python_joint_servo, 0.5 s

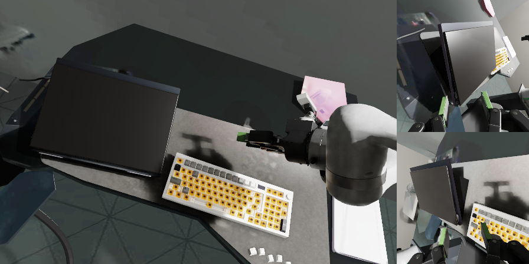R joints 72 -29 -61 -153 56 158 -53, 464 -197 244, 28 73 -62, 35 -69 -64, 55. L joints -48 -34 79 -150 -32 133 63, 431 427 221, 33 -77 -55, -32 -64 70, 55. Camera 0 3 864, 58 -10 -81, 17 -95 25
right.servo_j([1.260, -0.503, -1.061, -2.669, 0.973, 2.752, -0.927])
right.gripper.move(0.055)
left.servo_j([-0.844, -0.595, 1.387, -2.614, -0.564, 2.316, 1.097])
left.gripper.move(0.055)

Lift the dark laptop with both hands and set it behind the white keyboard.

right.servo_j([1.883, -0.631, -1.681, -2.500, 1.202, 2.668, -1.328])
left.servo_j([-1.267, -0.712, 1.847, -2.455, -0.561, 2.216, 1.229])
